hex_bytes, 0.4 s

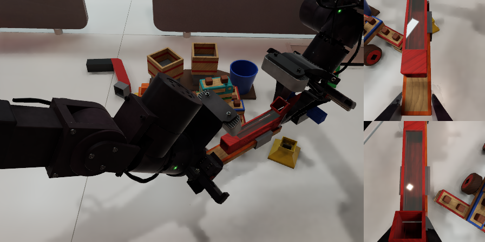R 185 392 382, -44 84 -30, -56 1 83, 24. L 54 413 294, 59 70 41, 56 2 -83, 31. Camera 533, 2 74 68, 100 -2 0

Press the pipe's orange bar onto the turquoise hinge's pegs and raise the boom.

81B8038098038097FDFFF8707FC86B7FE7F3805FFF
